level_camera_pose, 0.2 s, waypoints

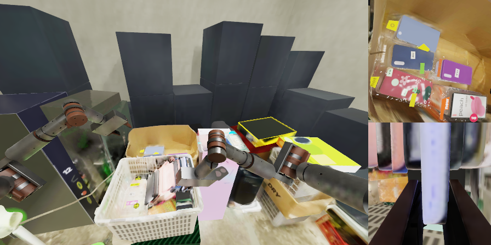R 18 532 361, -29 92 28, 95 26 15, 9. L -353 394 622, 27 75 60, 83 -50 25, 72. Base. Camera 1416, 0 49 87, 100 0 0
R505633340471592528595526515009 L412598406527575560583450525072 B500500500

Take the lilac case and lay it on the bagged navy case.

R505630340471592528595526515003 L412598406528574561583449524072 B500500501
